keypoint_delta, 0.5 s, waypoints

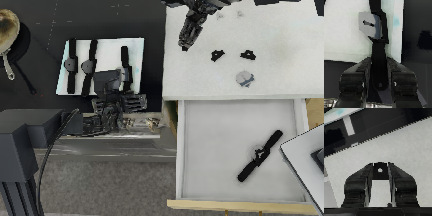R -61 769 510, -51 86 5, 35 16 92, 23. L -240 822 378, -3 68 73, 100 0 4, 24. Camera 850, -15 92 36, 99 16 0

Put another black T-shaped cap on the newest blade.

R386522452456459496421438489 L500500500488500500512500501
